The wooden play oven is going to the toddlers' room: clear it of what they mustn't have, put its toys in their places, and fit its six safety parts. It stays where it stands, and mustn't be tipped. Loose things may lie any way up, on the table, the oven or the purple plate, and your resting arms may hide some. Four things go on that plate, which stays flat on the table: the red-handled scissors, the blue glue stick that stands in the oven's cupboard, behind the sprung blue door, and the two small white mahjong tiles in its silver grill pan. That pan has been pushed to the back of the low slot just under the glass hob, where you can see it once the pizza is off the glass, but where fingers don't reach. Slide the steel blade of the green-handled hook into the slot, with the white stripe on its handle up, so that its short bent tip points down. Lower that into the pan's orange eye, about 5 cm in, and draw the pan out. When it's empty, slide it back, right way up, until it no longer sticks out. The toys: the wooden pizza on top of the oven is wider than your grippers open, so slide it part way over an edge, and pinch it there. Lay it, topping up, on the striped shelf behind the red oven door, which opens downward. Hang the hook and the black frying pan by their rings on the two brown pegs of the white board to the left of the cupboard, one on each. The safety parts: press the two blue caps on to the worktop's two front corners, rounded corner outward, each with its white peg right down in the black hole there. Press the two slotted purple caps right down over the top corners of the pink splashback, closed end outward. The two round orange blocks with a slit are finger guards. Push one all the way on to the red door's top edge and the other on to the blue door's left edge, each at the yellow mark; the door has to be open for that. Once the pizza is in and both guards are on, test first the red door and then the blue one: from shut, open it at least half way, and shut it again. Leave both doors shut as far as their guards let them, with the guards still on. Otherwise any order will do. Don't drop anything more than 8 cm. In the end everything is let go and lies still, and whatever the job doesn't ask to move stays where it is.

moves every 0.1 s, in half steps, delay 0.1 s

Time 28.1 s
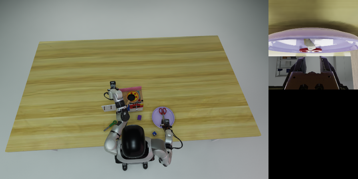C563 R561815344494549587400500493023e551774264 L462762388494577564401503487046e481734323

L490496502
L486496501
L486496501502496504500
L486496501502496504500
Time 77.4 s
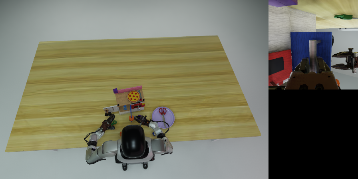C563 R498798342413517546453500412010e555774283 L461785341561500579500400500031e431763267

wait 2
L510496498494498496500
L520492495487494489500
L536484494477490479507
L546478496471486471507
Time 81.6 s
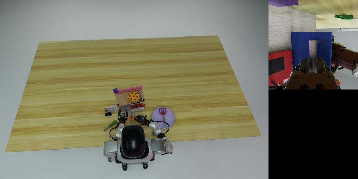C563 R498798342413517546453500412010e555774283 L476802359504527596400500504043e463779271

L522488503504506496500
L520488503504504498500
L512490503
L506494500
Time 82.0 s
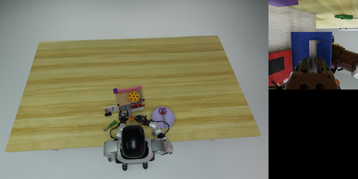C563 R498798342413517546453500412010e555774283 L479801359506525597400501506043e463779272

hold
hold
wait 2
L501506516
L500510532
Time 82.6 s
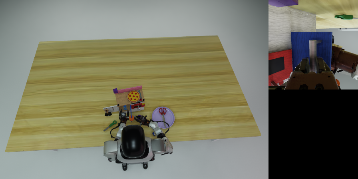C563 R498798342413517546453500412010e555774283 L479800360506525597400501506043e464779273

L500516548
Re500500500 L497514530e498498534
L498516534
L501514528
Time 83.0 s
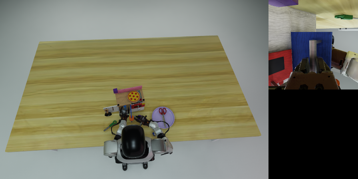C563 R498798342413517546453500412011e555774283 L479802367506525597400499506043e464779280

L503512530
L495510512
L496504506
L498500502500500496489
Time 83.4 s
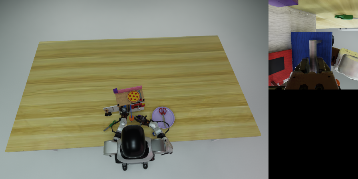C563 R498798342413517546453500412011e555774283 L480803370506525597400500506043e464778283

L498500502500500496489
L498500502500500498493
L496500502
hold
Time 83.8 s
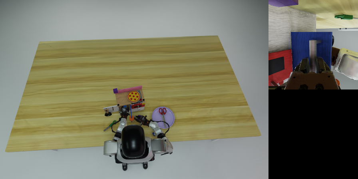C563 R498798342413517546453500412011e555774283 L480803370506525597400501506033e464778284

hold
L500500502500500500467
L500500502500500500467
L500500500500500500478
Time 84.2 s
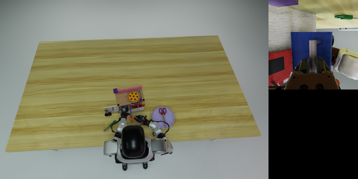C563 R498798342413517546453500412011e555774283 L480803370506525597400501506022e464778284

L500500500500500500479
L500500500500500500479
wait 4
L498494492
L499486484
L498488458
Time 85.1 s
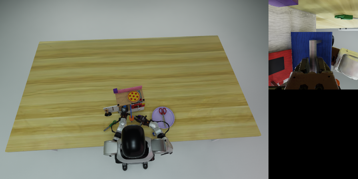C563 R498798342413517546453500412011e555774283 L479803369506526596400501506022e464778281

L499490438
L494484426
L488472427
L491448445518506507490
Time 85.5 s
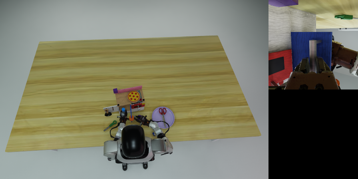C563 R498798342413517546453500412011e555774283 L477802356506527596400501506022e461778271

L498428464531512512490
L509420480543518516490
L517424483545520516490
L523428483545520518490
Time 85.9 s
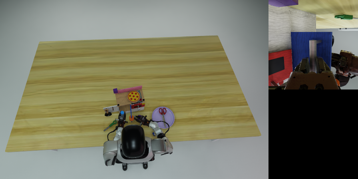C563 R498798342413517546453500412011e555774283 L477790352512507599401491513022e457777264

L525432479543520520490
L527430473543520522490
L529428471543520524490
L532424468543518526490
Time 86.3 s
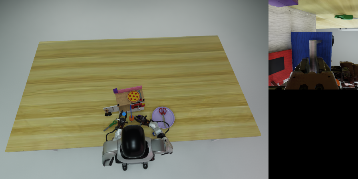C563 R498798342413517546453500412011e555774283 L481778349525485596406474521022e453776264

L532420466541518526490
L534416462541518526490
L534418462541518526490
L534426464537518524490
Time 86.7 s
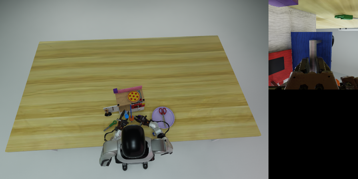C563 R498798342413517546453500412011e555774283 L487764343539468586414454522022e450775264

L530434467533516522490
L521450475523510517490
L513464481517506513490
R488500493 L504482490510502506490
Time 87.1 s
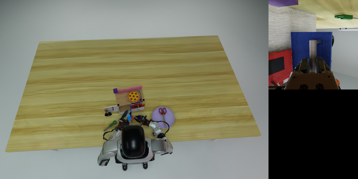C563 R498798342413517546453500412011e555774282 L492755339550460577421442521022e447774264

R477500487500498500490 L498494496
R443500483
R419498482
R406500497
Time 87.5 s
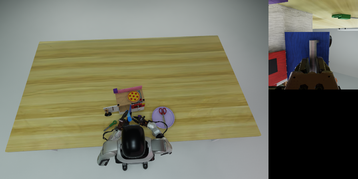C563 R490798340413517546454500411010e551775283 L492754338551459576422441520022e447774264

R405498513500500500490
R421500524
R440500529
R461500522
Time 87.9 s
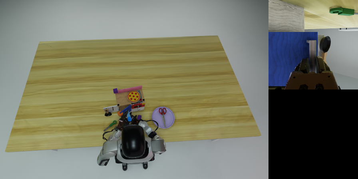C563 R476798345413517546453500412010e543777288 L492754338551459576422441520022e447774264

R475502517
R488500505
R494500500
R498500494
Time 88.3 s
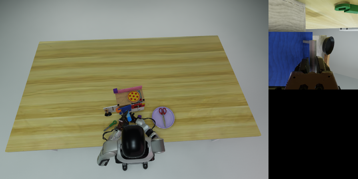C563 R473798348413517547452500412010e539777292 L491754338550459576422441520022e447774264

R498500494
R498500494
R498500494
R498500494
R498500494
R498500494
R498500496
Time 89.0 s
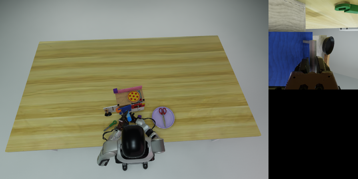C563 R473798348413517547452500412010e539777292 L491754338550459576422441520022e447774264

R498500496
hold
R494498500
R488498501
R484498503500498500490
R480496503
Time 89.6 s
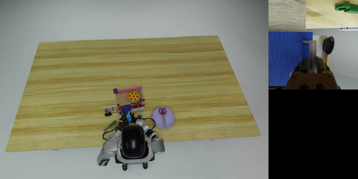C563 R473798348413517547452500412010e539777292 L491754338550459576422441520022e447774264

R476496503
R474496503
R474494503500496502490
R474494501
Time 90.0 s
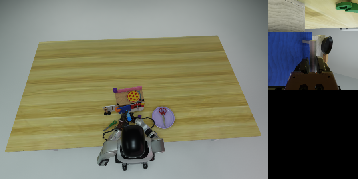C563 R470798349413517547453500412011e537777293 L491754338550459576422441520022e447774264

R480494499
R484494499
R490498500
R494500500498500500490
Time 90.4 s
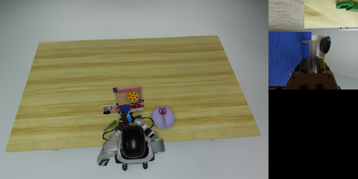C563 R470798349413516546453500412011e536777294 L491754338550459576422441520022e447774264

R494500500
R492500498
R492500498
R492500498
